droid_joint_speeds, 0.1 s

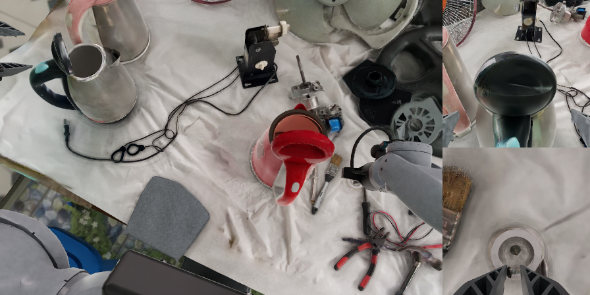R joints -22 -43 -25 -76 111 34 -20, 416 -270 40, 14 3 -99, 21 -98 0, 9. L joints 144 20 -74 -52 -111 -38 -75, 355 529 299, 53 -60 -60, -76 -65 -2, 82. Camera 97 -5 942, 30 11 -95, 34 -94 0

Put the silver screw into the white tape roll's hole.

[0.00, -0.02, 0.00, 0.06, -0.01, 0.02, 0.04, 0.97, 0.00, 0.00, 0.00, 0.00, 0.00, 0.00, 0.00, 0.00]
